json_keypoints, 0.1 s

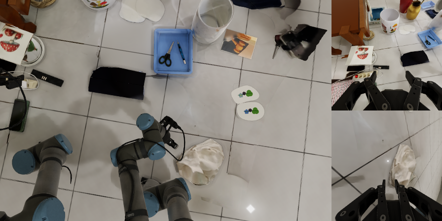R 298 -344 98, -19 -54 -82, -27 -77 57, 31. L 372 372 421, 47 2 -88, 1 -100 -2, 87. Camera 346 -280 1342, 9 3 -100, 32 -95 0
{"right": {"points": [320.6, -278.9, 196.4, 304.4, -324.0, 83.4, 290.7, -363.4, 112.6]}, "left": {"points": [314.7, 370.3, 527.1, 372.0, 318.5, 420.6, 371.4, 425.9, 422.3]}}

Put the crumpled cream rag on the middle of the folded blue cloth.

{"right": {"points": [300.7, -302.2, 189.7, 286.1, -348.1, 77.0, 274.0, -386.9, 105.3]}}
